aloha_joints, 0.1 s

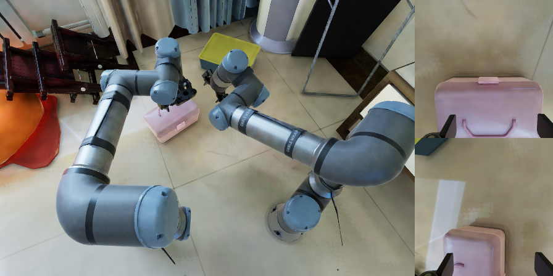R joints -45 -91 -110 -45 87 97, 515 -4 241, 32 24 -92, -74 -54 -40, 88. L joints -94 -84 -105 -78 93 139, 442 144 263, 5 4 -100, -59 81 0, 87. Camera -150 27 1075, 47 -1 -88, -3 -100 -1
[-1.649, -1.458, -1.835, -1.369, 1.617, 2.429, 0.99, -0.793, -1.595, -1.914, -0.791, 1.514, 1.696, 1.00]

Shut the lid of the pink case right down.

[-1.651, -1.453, -1.820, -1.390, 1.616, 2.427, 1.00, -0.793, -1.595, -1.914, -0.791, 1.514, 1.696, 1.00]
